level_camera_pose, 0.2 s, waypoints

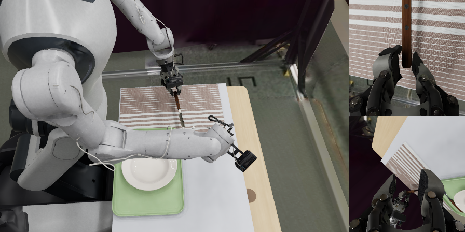R 186 1039 643, 27 82 51, -65 54 -53, 36. L 14 1126 952, 27 87 -41, -96 22 -17, 15. Camera 1202, 1 81 59, 100 -1 0
R546760411527582551435554447036 L503782488527587459404522483015

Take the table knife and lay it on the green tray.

R546760410527582551435555447036 L512779473539584463409530473000
